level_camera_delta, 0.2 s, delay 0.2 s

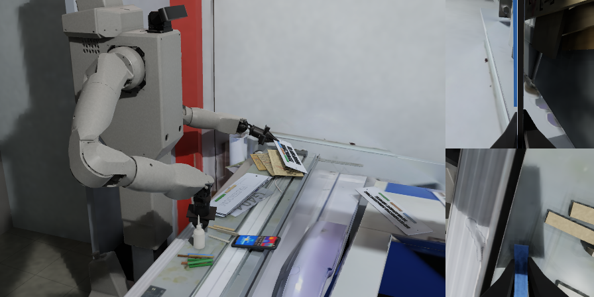R -80 880 1542, -5 96 28, 99 8 -9, 12. L 296 843 2430, 92 37 -12, -38 93 -2, 4. Camera 896, 0 34 94, 100 0 0

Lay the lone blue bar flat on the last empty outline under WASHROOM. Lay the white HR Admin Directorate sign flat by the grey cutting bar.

R497469500500500500488 L496468500500500501496
